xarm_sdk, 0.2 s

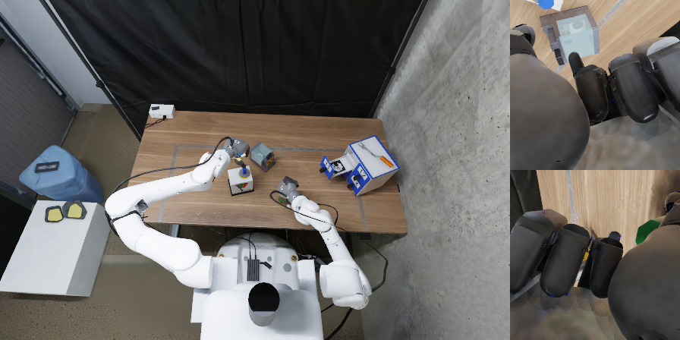R 451 -139 114, 42 -52 -74, -82 -57 -7, 60, tips -65 -131 229, -61 -202 229, -27 -140 130, -8 -146 122, 9 -152 116. L 531 98 251, -1 0 -100, 100 -8 -1, 43, tips -63 146 219, -63 199 219, -28 152 127, -8 157 118, 9 162 111. Camera -86 39 1314, 47 1 -88, 3 -100 1
right.set_servo_cartesian([451.0, -138.6, 114.1, -174.7, -41.9, -58.8])
right.set_gripper_position(527)
right.move_thumb(-65.4, -130.7, 229.3)
right.move_index(-61.1, -202.4, 228.7)
right.move_middle(-27.3, -139.8, 130.4)
right.move_ring(-7.8, -146.3, 121.7)
right.move_little(8.9, -151.5, 115.9)
left.set_servo_cartesian([531.1, 97.7, 251.3, -179.4, -0.1, 85.3])
left.set_gripper_position(376)
left.move_thumb(-62.9, 145.7, 219.1)
left.move_index(-63.5, 199.3, 219.3)
left.move_middle(-27.8, 151.7, 126.7)
left.move_ring(-8.4, 157.4, 117.7)
left.move_little(9.2, 162.1, 111.3)

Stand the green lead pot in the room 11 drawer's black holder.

right.set_servo_cartesian([442.6, -126.4, 110.2, -174.1, -39.0, -57.7])
right.set_gripper_position(549)
right.move_thumb(-65.2, -131.3, 229.3)
right.move_index(-60.8, -201.6, 228.7)
left.set_servo_cartesian([531.1, 97.7, 251.3, -179.5, -0.1, 85.3])
left.set_gripper_position(387)
left.move_thumb(-62.8, 146.2, 219.0)
left.move_index(-63.2, 198.7, 219.3)
